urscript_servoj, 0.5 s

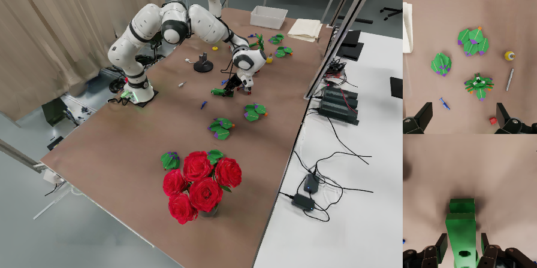R joints 16 50 14 -84 -5 100 13, 477 -245 20, -52 -18 -84, 33 -94 0, 52. L joints 0 0 -5 -94 -1 95 -5, 567 487 438, 2 -3 -100, 2 -100 4, 88. Camera 859 -1159 866, -32 51 -80, 86 50 -3
servoj([0.2847, 0.8692, 0.2531, -1.4651, -0.0897, 1.7431, 0.2216]) # right
rq_move(103) # right
servoj([-0.0008, -0.0004, -0.0863, -1.6453, -0.0255, 1.6659, -0.0800]) # left
rq_move(0) # left

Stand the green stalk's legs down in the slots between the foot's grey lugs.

servoj([0.2828, 0.8556, 0.2531, -1.4817, -0.0907, 1.7487, 0.2198]) # right
rq_move(102) # right
